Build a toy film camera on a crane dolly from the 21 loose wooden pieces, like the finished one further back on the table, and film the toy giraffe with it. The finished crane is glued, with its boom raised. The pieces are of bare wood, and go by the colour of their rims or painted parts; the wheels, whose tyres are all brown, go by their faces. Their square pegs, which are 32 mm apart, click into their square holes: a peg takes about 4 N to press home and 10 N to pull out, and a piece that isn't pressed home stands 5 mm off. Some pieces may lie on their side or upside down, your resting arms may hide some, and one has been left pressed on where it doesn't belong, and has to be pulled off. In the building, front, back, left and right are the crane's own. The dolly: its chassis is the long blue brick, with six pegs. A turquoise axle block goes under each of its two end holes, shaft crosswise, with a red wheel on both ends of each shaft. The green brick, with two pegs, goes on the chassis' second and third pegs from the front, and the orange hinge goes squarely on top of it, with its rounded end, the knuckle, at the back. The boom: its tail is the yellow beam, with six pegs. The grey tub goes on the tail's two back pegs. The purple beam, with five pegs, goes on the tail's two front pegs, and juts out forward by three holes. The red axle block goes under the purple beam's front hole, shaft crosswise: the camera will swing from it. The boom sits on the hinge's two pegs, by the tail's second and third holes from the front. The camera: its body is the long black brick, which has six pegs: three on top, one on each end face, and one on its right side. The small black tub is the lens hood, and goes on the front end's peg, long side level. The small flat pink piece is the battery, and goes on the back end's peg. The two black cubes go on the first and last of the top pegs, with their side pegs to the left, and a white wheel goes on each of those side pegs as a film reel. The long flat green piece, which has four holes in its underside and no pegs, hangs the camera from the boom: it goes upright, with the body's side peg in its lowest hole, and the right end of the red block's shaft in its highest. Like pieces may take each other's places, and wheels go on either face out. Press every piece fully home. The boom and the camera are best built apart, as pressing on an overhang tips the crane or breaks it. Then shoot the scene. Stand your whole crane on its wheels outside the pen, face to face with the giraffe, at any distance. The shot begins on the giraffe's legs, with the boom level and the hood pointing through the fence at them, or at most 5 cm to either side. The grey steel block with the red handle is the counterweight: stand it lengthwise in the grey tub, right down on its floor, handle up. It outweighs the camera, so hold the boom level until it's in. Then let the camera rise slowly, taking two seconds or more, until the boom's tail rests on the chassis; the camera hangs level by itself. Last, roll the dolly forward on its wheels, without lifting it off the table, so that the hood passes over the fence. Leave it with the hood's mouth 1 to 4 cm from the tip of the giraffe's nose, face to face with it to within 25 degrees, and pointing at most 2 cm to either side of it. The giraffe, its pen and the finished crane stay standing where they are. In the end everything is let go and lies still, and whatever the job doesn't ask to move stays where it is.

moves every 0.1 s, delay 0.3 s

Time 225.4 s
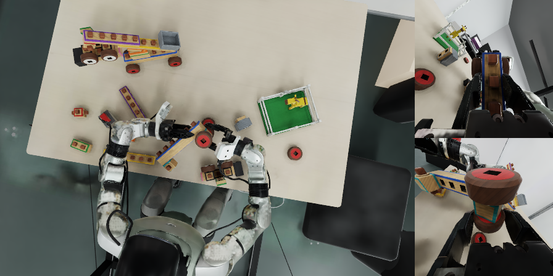C586 R496699270410519540528454584051e538691206 L491692269599490492488412454031e426694237

hold
hold
hold
hold
R500501500500500500521
